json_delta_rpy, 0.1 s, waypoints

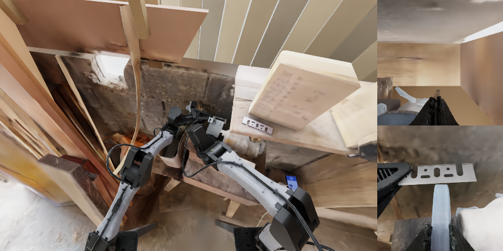R 434 -136 174, 77 -36 -53, -41 -91 2, 15. L 538 -129 138, 15 -99 5, 1 5 100, 4. Camera 110 -3 785, 50 -2 -87, -2 -100 1

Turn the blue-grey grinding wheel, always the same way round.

{"right": {"position": {"x": -41.6, "y": 8.6, "z": -3.5}, "rotation": {"roll": 0.0, "pitch": 3.3, "yaw": -0.8}, "grip": 0.15}, "left": {"position": {"x": -0.2, "y": -0.8, "z": -2.1}, "rotation": {"roll": 0.1, "pitch": 0.2, "yaw": 0.4}, "grip": 0.00}}
